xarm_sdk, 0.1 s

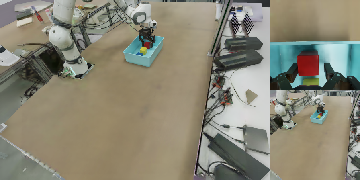R 442 463 28, 0 -1 -100, 100 -5 0, 64. Camera 886 -596 734, -35 56 -75, 90 41 -11
arm.set_servo_cartesian([442.4, 463.0, 27.6, 179.8, 0.3, 87.1])
arm.set_gripper_position(850)

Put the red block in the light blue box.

arm.set_servo_cartesian([441.4, 463.0, 30.5, 179.9, 0.2, 87.2])
